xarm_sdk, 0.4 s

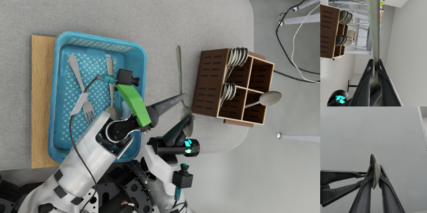R 248 -126 244, 71 -16 69, -11 -99 -11, 7. L 301 -107 234, 41 -91 7, 12 13 98, 7. Camera 312 193 716, -5 -47 -88, -1 -88 48
right.set_servo_cartesian([248.5, -125.8, 244.1, -9.0, -45.8, -179.9])
right.set_gripper_position(149)
left.set_servo_cartesian([301.5, -107.2, 233.7, 85.8, 9.6, 23.6])
left.set_gripper_position(148)

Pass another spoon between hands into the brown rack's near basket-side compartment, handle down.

right.set_servo_cartesian([248.5, -125.7, 244.1, -9.2, -45.8, -179.9])
right.set_gripper_position(0)
left.set_servo_cartesian([301.8, -106.9, 233.9, 85.9, 9.6, 23.6])
left.set_gripper_position(722)
